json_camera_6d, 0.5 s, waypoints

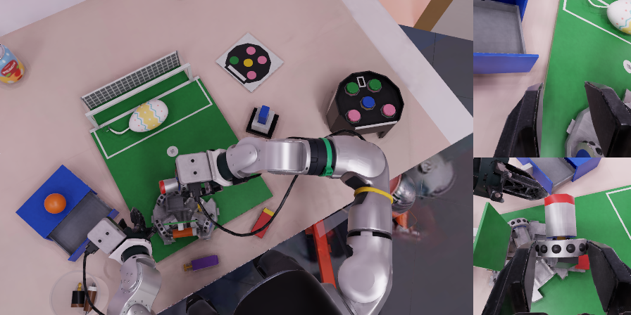R -101 48 792, -76 29 57, -22 -96 20, 41. L -221 123 858, -32 -54 78, 70 -69 -19, 33. Camera 915, 0 -32 -95
{"right": {"position": [-0.101, 0.048, 0.792], "rotation": [-0.607, -0.028, -0.794, -0.217, -0.955, 0.200], "gripper": 0.041}, "left": {"position": [-0.221, 0.123, 0.858], "rotation": [-0.640, -0.481, -0.599, 0.699, -0.688, -0.195], "gripper": 0.033}}

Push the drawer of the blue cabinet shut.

{"right": {"position": [-0.084, 0.040, 0.806], "rotation": [-0.617, 0.246, -0.748, -0.554, -0.810, 0.191], "gripper": 0.000}, "left": {"position": [-0.247, 0.163, 0.864], "rotation": [-0.568, -0.496, -0.657, 0.554, -0.821, 0.141], "gripper": 0.034}}
